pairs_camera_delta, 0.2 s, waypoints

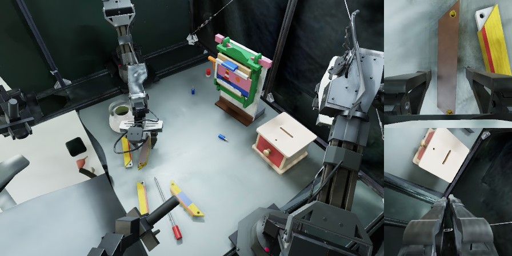R 306 -53 617, 17 25 95, 31 -93 19, 0. L -179 70 966, -1 83 56, -100 -1 0, 47. Camera 794, -1 -65 -76

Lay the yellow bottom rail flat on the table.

R: position x=+0 y=+0 z=+0 | L: position x=+1 y=-1 z=-3 rotation rx=-0.7 ry=+0.0 rz=-0.1 grip=+1
